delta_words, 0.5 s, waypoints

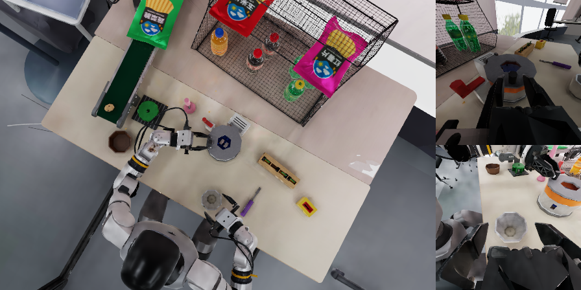R -8 1186 -97, -60 53 60, 71 0 71, 81. L -34 1175 120, 97 24 -5, -4 -2 -100, 31. Camera 1268, 0 100 9, 100 0 0

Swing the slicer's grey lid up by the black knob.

R right 0 ccw 1 open 1 L right 8 down 2 away 1 tipaway 1 close 1
